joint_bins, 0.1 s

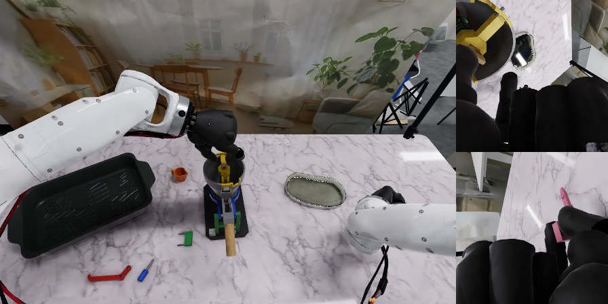R joints -11 -40 -45 -85 -52 44 49, 432 -491 62, -29 -63 -72, -91 41 1, 6, tips -9 -140 181, 4 -155 186, -24 -135 99, -2 -129 88, 10 -129 84. L joints 19 -58 -15 -76 79 -48 23, 504 -3 259, 4 -8 -100, 17 -98 9, 36, tips -20 132 200, -6 174 192, -23 135 90, -9 132 79, 7 126 76. Camera 96 -11 705, 68 0 -73, 0 -100 1

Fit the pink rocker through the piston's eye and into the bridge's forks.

131 134 133 119 116 121 133 0 128 128 128 128 128 128 128 128 128 128 128 128 128 128 128 124 129 134 128 114 132 119 111 128 128 128 128 128 128 128 128 128 128 128 128 128 128 128
